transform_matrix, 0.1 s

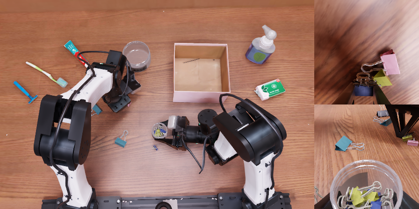R 235 21 31, 17 94 -30, 98 -18 -1, 50. L 344 172 13, -1 1 -100, -77 -64 0, 18. Camera 25 32 908, 33 0 -94, -3 -100 -1
right matrix: 0.066 0.984 0.166 0.235 0.295 -0.178 0.939 0.021 0.953 -0.013 -0.302 0.031; gripper: 0.050
left matrix: 0.643 -0.766 -0.008 0.344 -0.766 -0.643 0.009 0.172 -0.013 0.000 -1.000 0.013; gripper: 0.018

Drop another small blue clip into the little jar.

right gripper: 0.045
left matrix: 0.643 -0.766 -0.017 0.353 -0.766 -0.643 0.001 0.168 -0.012 0.012 -1.000 0.027; gripper: 0.012
